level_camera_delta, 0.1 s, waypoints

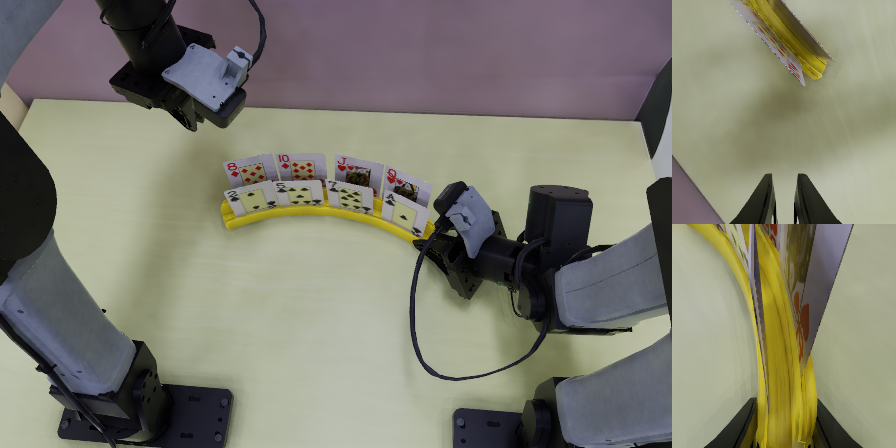R 102 595 284, -68 51 53, 62 1 79, 25. L -191 438 377, 7 100 -5, -49 -1 -87, 12. Camera 611, -4 89 46, 100 4 0

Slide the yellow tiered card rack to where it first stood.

R485495500501500500487 L500499501500500500501
